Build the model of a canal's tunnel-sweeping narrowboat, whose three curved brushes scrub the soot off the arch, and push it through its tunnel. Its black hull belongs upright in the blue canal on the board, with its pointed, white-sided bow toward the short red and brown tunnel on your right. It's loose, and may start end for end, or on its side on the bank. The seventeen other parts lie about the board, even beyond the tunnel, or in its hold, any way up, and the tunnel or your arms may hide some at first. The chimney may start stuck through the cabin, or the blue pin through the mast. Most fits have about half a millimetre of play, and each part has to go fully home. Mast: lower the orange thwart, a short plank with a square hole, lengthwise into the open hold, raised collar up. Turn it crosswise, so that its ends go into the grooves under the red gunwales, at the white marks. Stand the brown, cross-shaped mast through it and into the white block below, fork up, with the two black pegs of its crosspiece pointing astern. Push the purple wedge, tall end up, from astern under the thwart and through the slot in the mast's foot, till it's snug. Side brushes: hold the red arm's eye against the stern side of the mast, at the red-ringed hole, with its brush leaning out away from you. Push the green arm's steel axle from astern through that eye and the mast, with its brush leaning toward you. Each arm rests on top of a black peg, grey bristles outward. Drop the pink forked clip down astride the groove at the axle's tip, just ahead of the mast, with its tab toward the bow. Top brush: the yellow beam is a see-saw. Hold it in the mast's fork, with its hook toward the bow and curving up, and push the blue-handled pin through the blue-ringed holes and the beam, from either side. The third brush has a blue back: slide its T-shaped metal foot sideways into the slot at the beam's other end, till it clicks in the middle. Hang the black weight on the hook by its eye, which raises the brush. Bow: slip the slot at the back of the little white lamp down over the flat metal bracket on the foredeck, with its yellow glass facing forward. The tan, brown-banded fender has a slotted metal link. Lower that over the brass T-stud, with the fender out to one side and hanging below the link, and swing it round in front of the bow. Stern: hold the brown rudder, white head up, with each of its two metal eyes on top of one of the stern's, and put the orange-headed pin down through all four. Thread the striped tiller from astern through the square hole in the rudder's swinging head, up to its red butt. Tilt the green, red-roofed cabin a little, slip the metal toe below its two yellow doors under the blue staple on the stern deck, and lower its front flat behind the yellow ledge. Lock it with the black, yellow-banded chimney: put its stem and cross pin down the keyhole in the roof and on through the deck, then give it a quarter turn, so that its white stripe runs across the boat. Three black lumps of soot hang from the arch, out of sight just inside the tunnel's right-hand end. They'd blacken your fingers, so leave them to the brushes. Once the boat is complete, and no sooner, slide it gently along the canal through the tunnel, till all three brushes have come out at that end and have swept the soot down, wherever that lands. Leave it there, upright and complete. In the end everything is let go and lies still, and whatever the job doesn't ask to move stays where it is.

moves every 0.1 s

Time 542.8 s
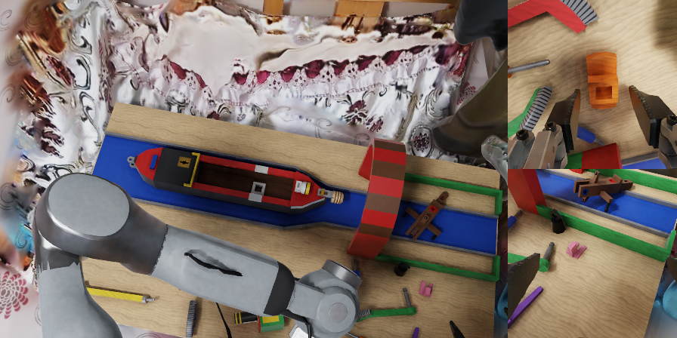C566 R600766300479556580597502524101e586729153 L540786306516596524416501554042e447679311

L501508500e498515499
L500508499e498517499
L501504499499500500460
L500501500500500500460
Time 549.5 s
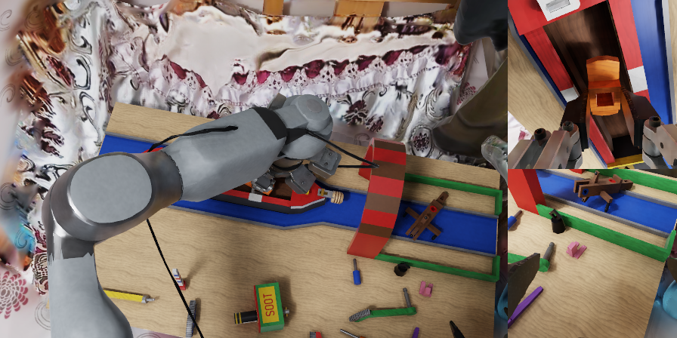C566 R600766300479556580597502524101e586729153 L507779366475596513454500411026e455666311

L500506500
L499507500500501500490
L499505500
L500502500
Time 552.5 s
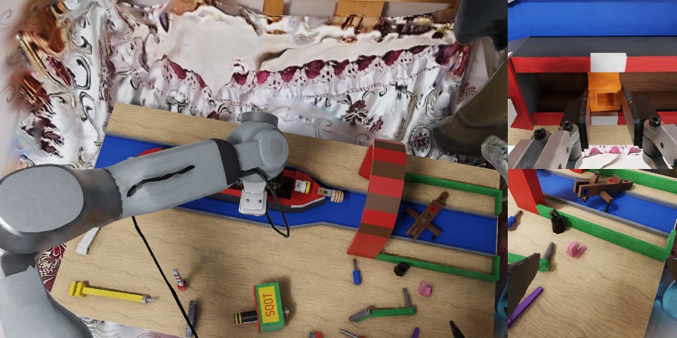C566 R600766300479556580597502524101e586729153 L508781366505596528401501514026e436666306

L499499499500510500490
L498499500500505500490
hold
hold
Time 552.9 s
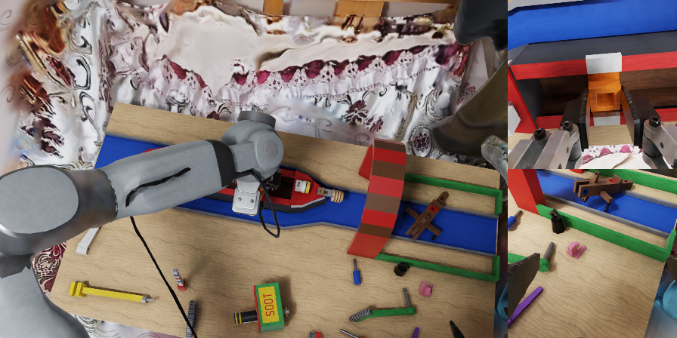C566 R600766300479556580597502524101e586729153 L508781365507596528402501520026e435666306

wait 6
L500500500500500500519
L500500500500500500519
L500500500500500500517
L500500500500500500506
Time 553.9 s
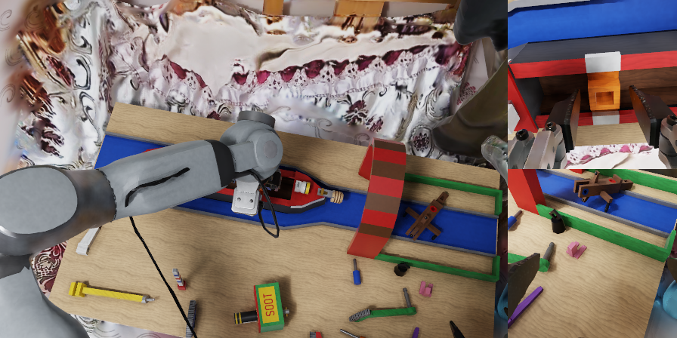C566 R600766300479556580597502524101e586729153 L508781365507596528402501520043e435665306

hold
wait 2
L500496499
L500492498
L500485497
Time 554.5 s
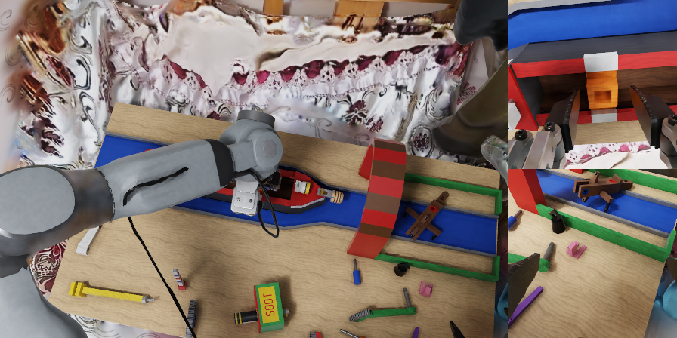C566 R600766300479556580597502524101e586729153 L507779365507596528402501520044e434664305

L500481496
L501482497
L501485497
L501492498
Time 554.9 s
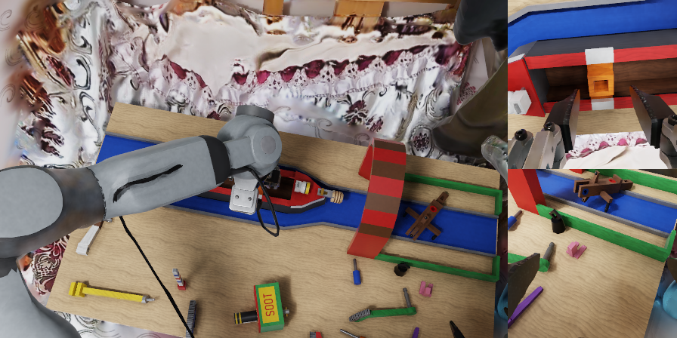C566 R600766300479556580597502524101e586729153 L507773363507596528402501520044e432661304

L502496500
hold
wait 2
R499500502499497497500 L500494498499499499500
R499501504499493495500 L499489497
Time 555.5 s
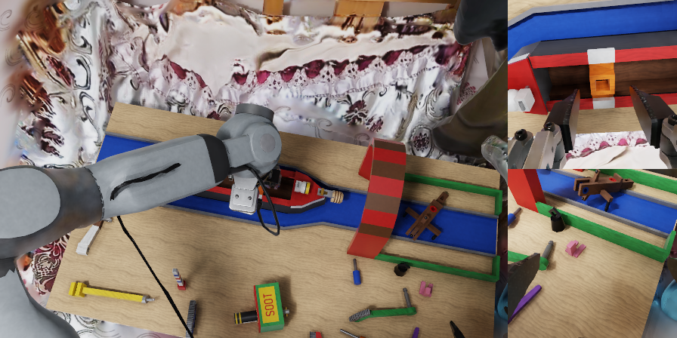C566 R600767300478557579596499527101e589729154 L507772363507596527402502520044e431660303

R497500508498488492500e547488506 L497485499497493495500
R498502511497486489500e557484510 L497486498494487491500
R496502512497485488500 L493486501494484491500
R496502512497485488500 L492485501494485491500
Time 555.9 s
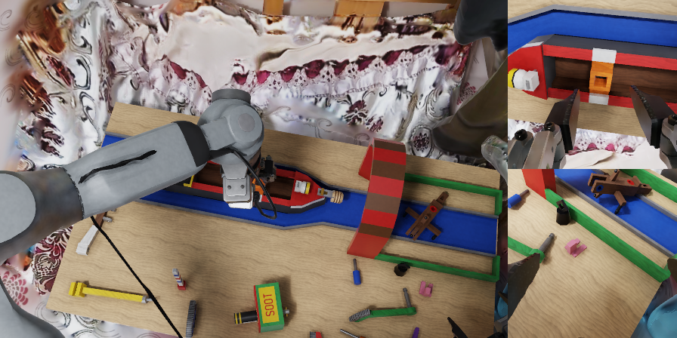C566 R599767304472563572588486545101e609724159 L506766361514597520401514502044e426659301

R496500514497485488493 L490485501494485490500
R497500515496485489493 L487486503494485490500
R496500516496485489485e553480534 L485487503493485491500
R497500518497485488488e551476537 L484487503493485491500
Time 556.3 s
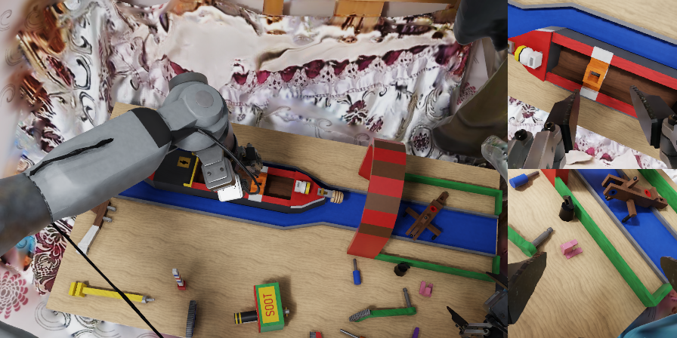C566 R597767310469571563573475564090e629718172 L501761361524596514406527479044e418660296

R496501517497485488482 L482487504494484490510
R497501517497485488487 L480487504494484490510e475510484
R496500518497485488481 L479487503493485491515e476511483
R496500519497485488487 L480488503493485490510
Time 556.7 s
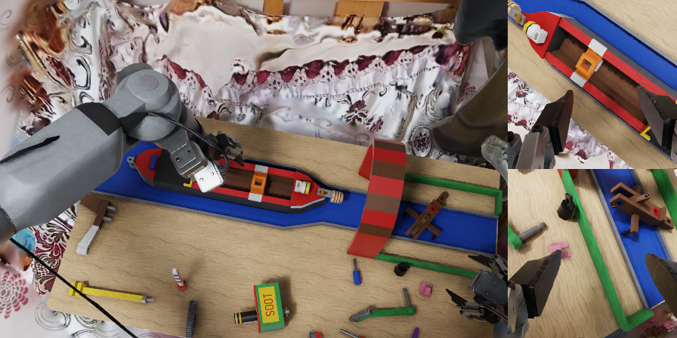C566 R595767317469579553552467579069e645707190 L494755361535593512417536457057e408663289

R497500519497485488481 L478490504493485490513
R497500520497485488487e530451554 L475490504493484491509
R497500520496485489480e526440558 L474490504493484491514
R498501519496485488486 L474490503493485490510
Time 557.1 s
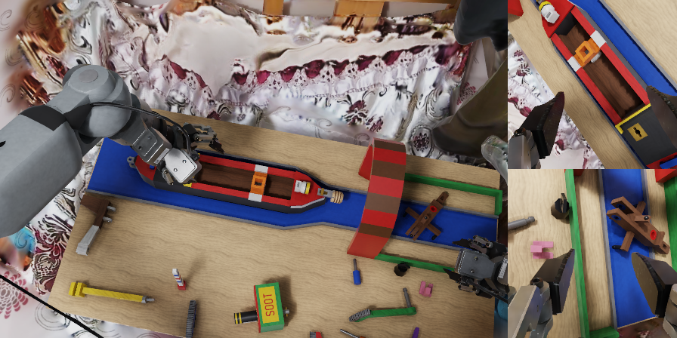C566 R592767325472586543528464589047e656687213 L485750362545588511435542437072e400665282

R500502519497486487486 L472491504493485491514
R500503518497486487492 L471492504493484491509
R500504517496485487495 L472491505493484491514e483514480
R500505517496485488500 L471492504493485491510e484515480
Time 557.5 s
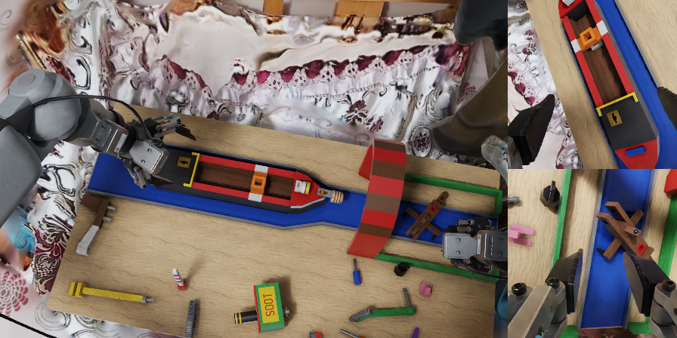C566 R591767332479592534502465594037e653659238 L474746363554583513456542421087e394668274

R499503518497485488500e481468548 L473491505493485490509
R499504517497486488500 L471491505493485490505
R498504517497485488500 L470492505493484491500
R499505517497485488500 L470493504493484491500
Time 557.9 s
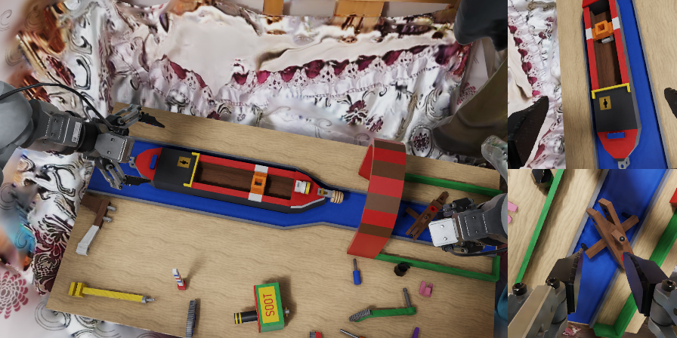C566 R590769338489596527476471593037e644647256 L463742365563576518480538410094e389671266

R500505516497485488500 L471493503493485490500
R500506515497486488500 L471493504492485491500
R500506514497486488500 L471494504492485491500
R499507513497485489500 L473493505493485491500e492510483
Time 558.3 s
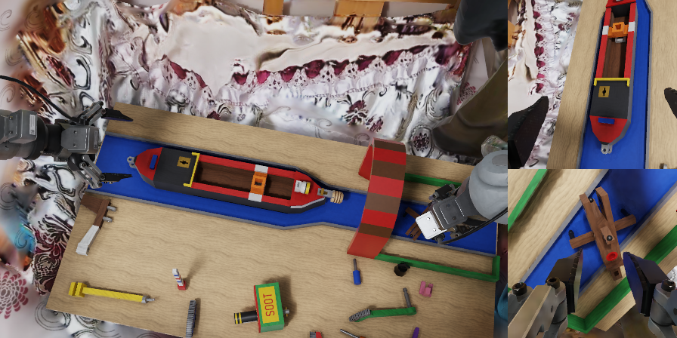C566 R590771344500598522452481586037e633642270 L452738366569569524505529404094e385673259

R500508511497485489500 L472495504493484491500e492511482
R501509510497485488500 L475493503493484490500
R502511508497485488500 L475494503493485490500
R503512506497486488500 L476494503493485491500
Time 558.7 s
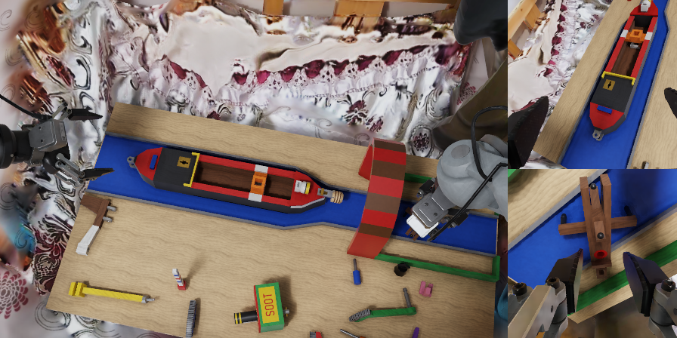C566 R590774348512597520433493574037e623640280 L442735367572561533529517406094e383676252

R504512503497490491500 L478495503493485491500
R502510502498493495500 L482495502493487492500
R503507501499496497500 L488498500495491495500
R502504500 L491498501496493495500
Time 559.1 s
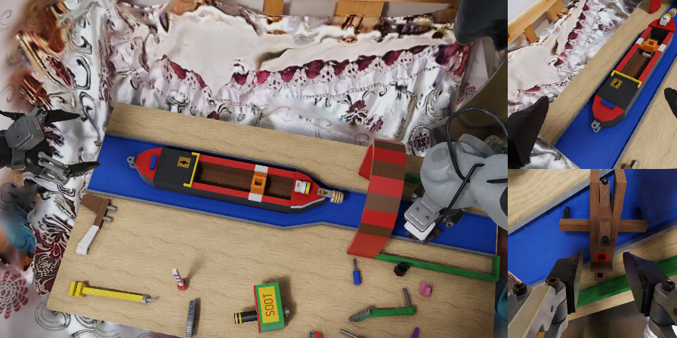C566 R591778348517597519426500567037e618640285 L436733368572557540545506411094e381677247

L492498500496493495500
L491499501497493496500
L493499500497494496500
L496500500497496497500
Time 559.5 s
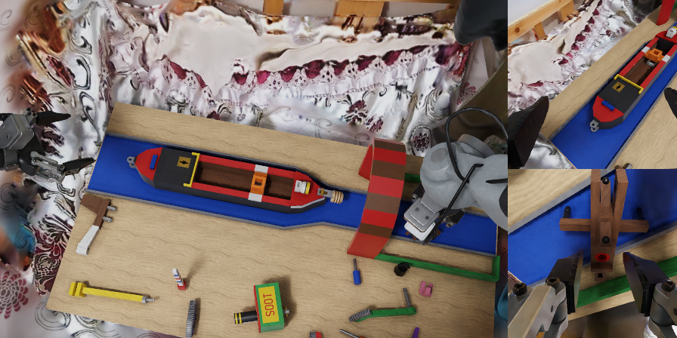C566 R591778348517597519426500567037e618640285 L433732368572554544553499415094e380677244

L495500500498495497500
L494499500497494497500
L494500499496494497500
L498499500498497498500
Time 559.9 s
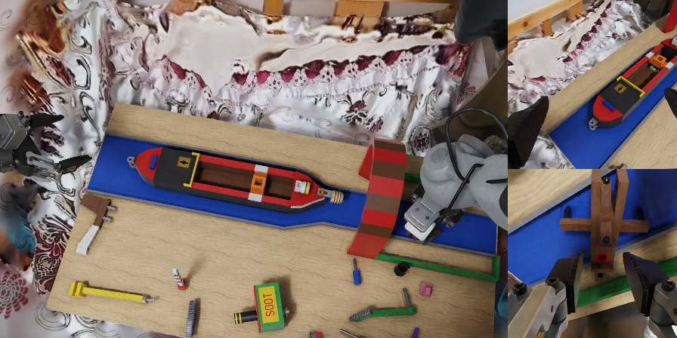C566 R591778348517597519426500567037e618640285 L431731368571553548559494420094e380677242

hold
hold
hold
R499504501
R499509501
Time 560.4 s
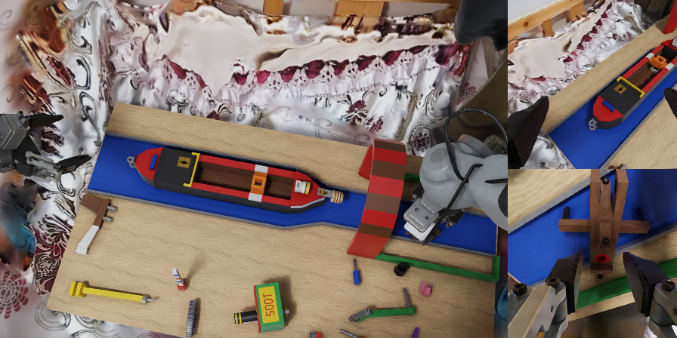C566 R591779348517597519426500567037e617641285 L431731368571552548559493420094e380677242

R500512501
R502511502
R502509502499500500500
R502508502
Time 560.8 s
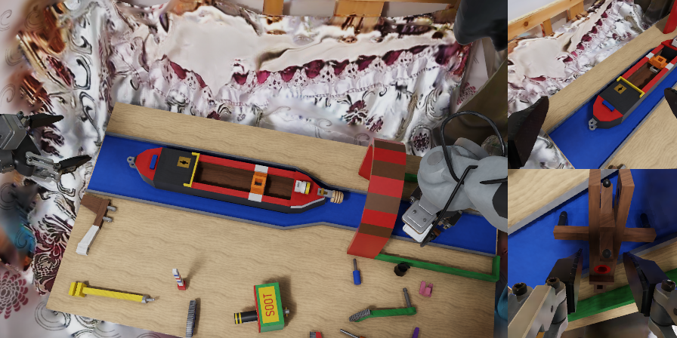C566 R592783349517597518426500567037e617643287 L431731368571552548559493420094e380677242

R501505502
R500504501
R500505501
R501506501
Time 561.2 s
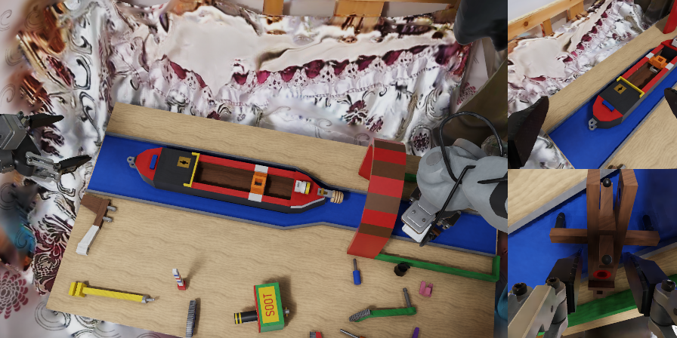C566 R592785349517597518425500567037e616645288 L431731368571552548559493420094e380677242

R501506501
R501503501500501500463
R501501501500501500464
R501499501500500500475
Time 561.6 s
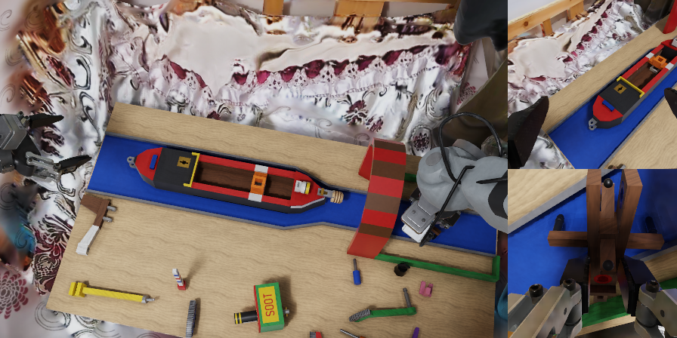C566 R592787350517597518426500567023e616646289 L431731368571552548559493420094e380677242

R500499500500500500478
R500500500500500500478
R500500500500500499478
hold
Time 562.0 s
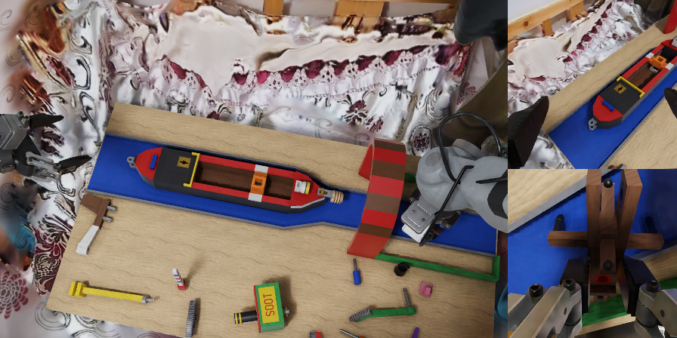C566 R592786350517597518426501567023e616646289 L431731368571552548559493420094e380677241

hold
hold
hold
R500493500 L508498497503502502500
R499486500 L517496493505504505500
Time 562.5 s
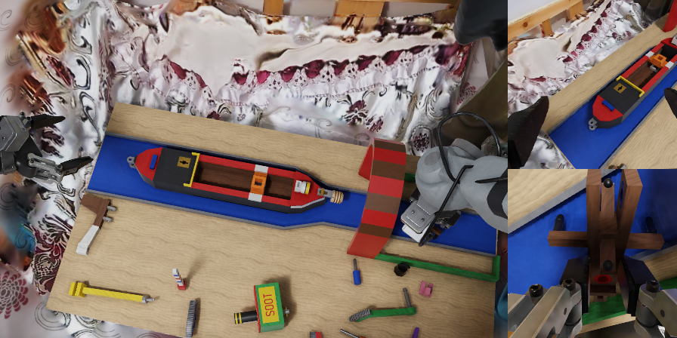C566 R593785350518597518426502567023e616645289 L432732367570553548558496419094e380677240

R499480501 L527492489508505506496
R498478501 L533487486510505506500
R498478501 L536488483510505506500
R498486501 L525491489506504504500
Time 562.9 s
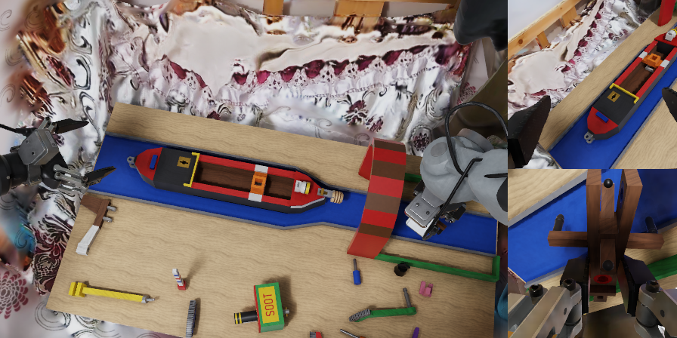C566 R592778350518597518426501567023e617640285 L444728362568554550553511416091e379677234

R499485501 L524491489506503503480
R499481500 L526490488509502504480
R498476502 L535488482510504504486
R497484501 L525491487506503502500
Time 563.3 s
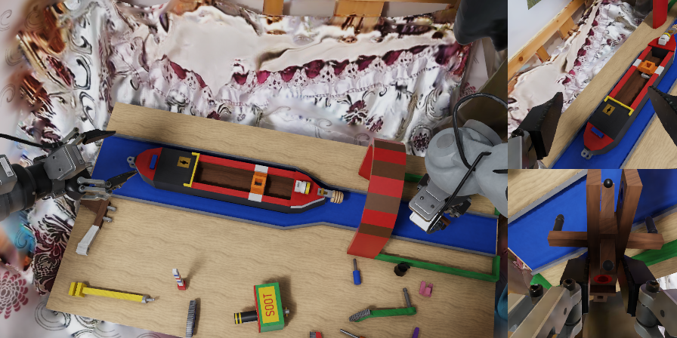C566 R592771350518597518426501567023e618637282 L454725358567552553550522416072e378677229

R496480501501500501490e507493490 L525491488506502502480
R495473499e508491486 L527490488509502503481
R492465502501499502490 L536489482510503503486
R493476502 L524492488507502501500
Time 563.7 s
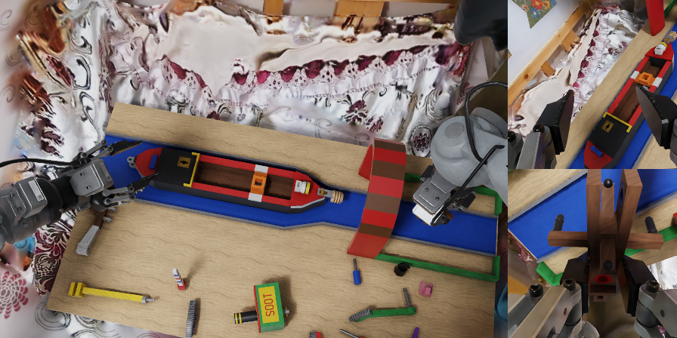C566 R591761350517597518426500567023e620633278 L464722353566549557547533418054e378677226

R495475503502500503490 L525493487507502501484
R493470501502500505490 L527493487509501502484
R491461503504499506490 L537492481509503502489
R494474502503499504490 L526495486506502501500
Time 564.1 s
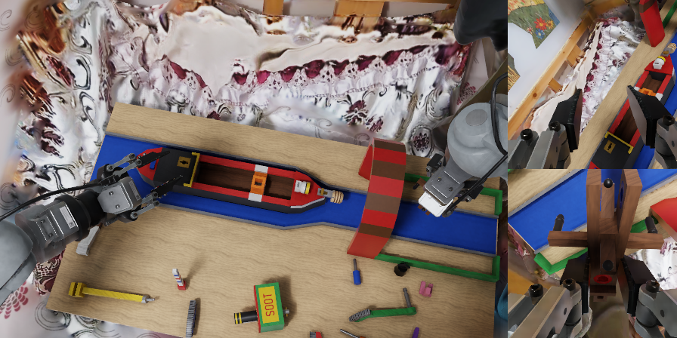C566 R589749350511597521426494567023e624630271 L475718349566543562544544422039e378678223

R494475502503499505490 L525495488506501500500
R492470501503499507490 L528494488509501500500
R491461504504500508490 L537493483510503500500
R493474503503500505490 L526497487506502500500
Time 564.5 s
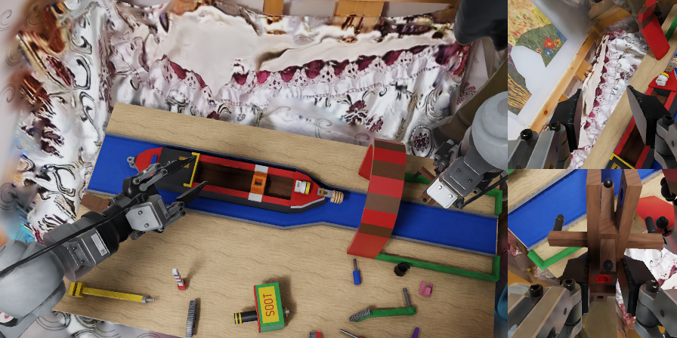C566 R586738351502597525426485566023e628628264 L485715345566536566543554428039e378677224

R487479505503499505490 L527497489507502500500
R480479504503499507490 L531494491511501499500
R476474506504499508490e507502492 L539494486511502499500
R484483504503500505490 L526499489506502499500
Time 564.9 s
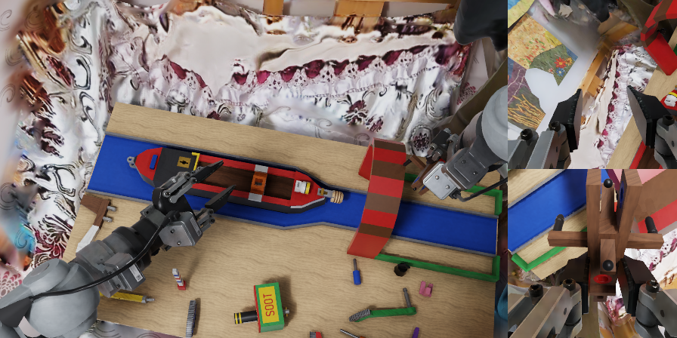C566 R579730352494596528428476565023e630628261 L496712342567526570543564436039e378678229

R478490503503500505490 L524499493506502498500
R468492503504499508490 L525497499510501498500
R462491504505498510490 L532498496511502497500e504515530
R476495502503499506490 L521501496506502498500e503515519
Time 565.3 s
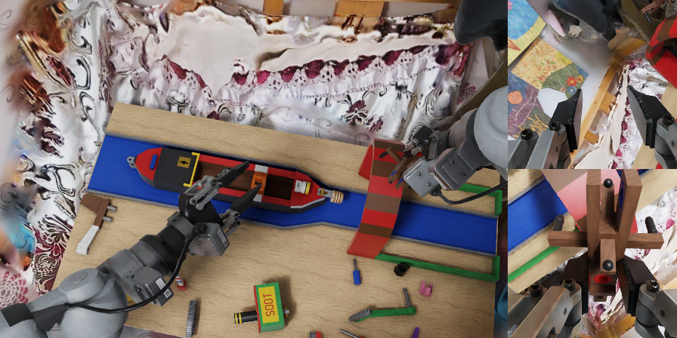C566 R568727354484593533430465563023e631629261 L506710341568515572544571444039e379680239

R476494502503500506490 L516502502505501498500
R468491504505500509490 L516499509507500498500
R462489503505499511490e507510501 L518501511507501497500
R476494500503499507490 L511503507504501498500
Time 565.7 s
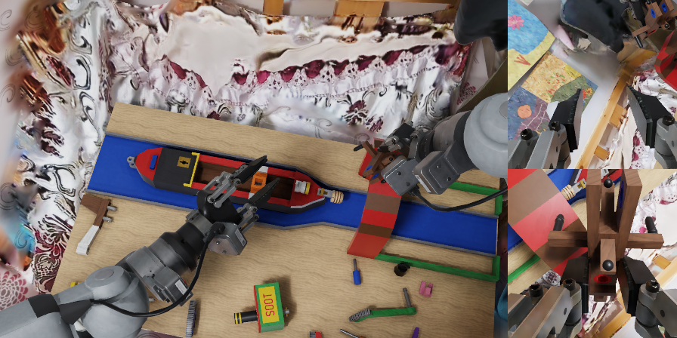C566 R556724355473588538435454561023e633631261 L512709344569505572545574451039e381685247

R476492502503499507490 L506505506
R469488504505499510490 L506502507
R464485504505499511490 L508501508
R477492501503499507490 L505499506
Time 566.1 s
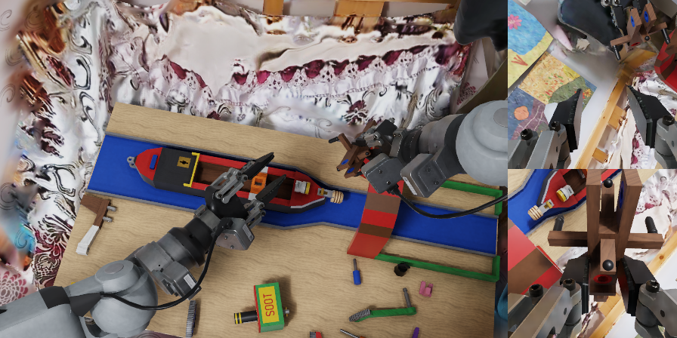C566 R545719356462582543441443557023e634634262 L515710346569506572545574450039e383686251

R476493502504499508490 L502498504
R469492504505499511490 L500499502
R466491502505499511490 L500499502
R470495502504499508490
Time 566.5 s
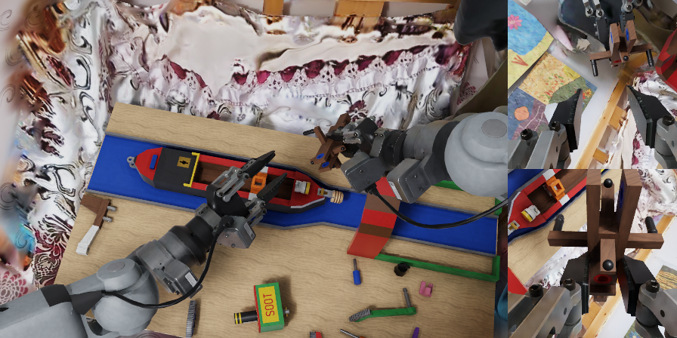C566 R533716358451573548449432552023e635636263 L515710347569505572545574450039e383686252

R474499501503499506490
R478500501502499504490
R482500500501500503490
R486499501501500503490
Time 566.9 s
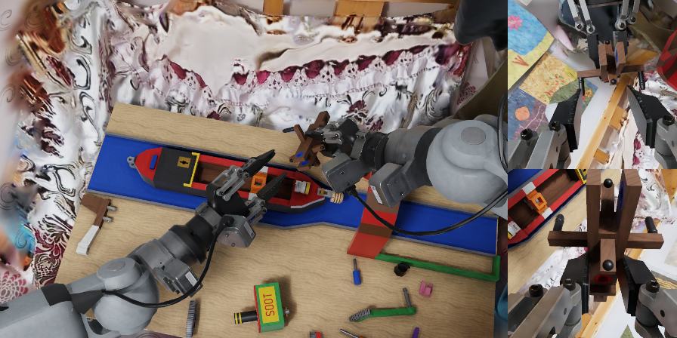C566 R525716359447569549453427550023e633637266 L515710347569505572546574451039e383686252

R491500500
R493501500
R492501501
R492501501
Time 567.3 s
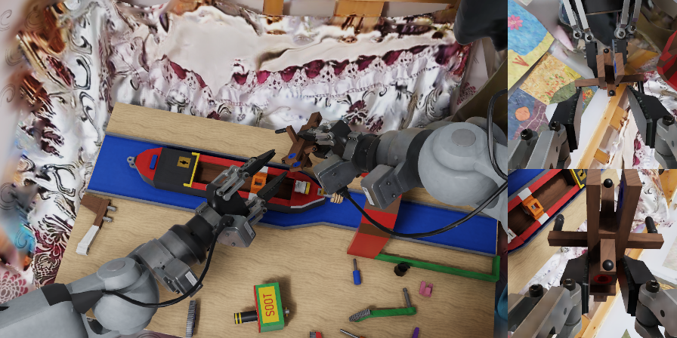C566 R523717358446568549454427550023e632637268 L515710347569505572546574451039e383686252

R493501501e499504505
R493501502501500501490e500505505
R493501501
R496501501
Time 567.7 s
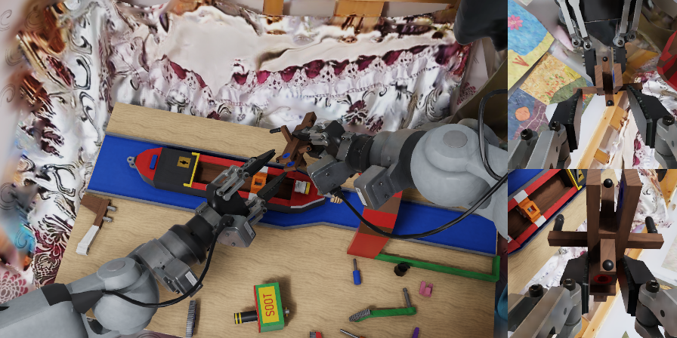C566 R521717359446568550454426550023e631638270 L515710347569505572546574451039e383686252

R497499500
R498499500
R498499500
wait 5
L503501502
